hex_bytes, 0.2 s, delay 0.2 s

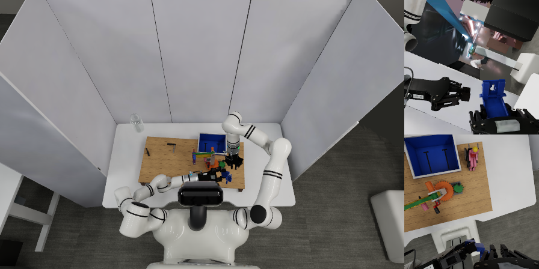R 183 1135 444, 13 96 -24, 96 -18 -21, 15. L 134 1199 430, 98 -4 18, 11 91 -40, 42. Camera 1510, 2 87 48, 100 -2 0

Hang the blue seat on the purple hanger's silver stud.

86679F8768398138D6AAE8328267B27E483479BFFF
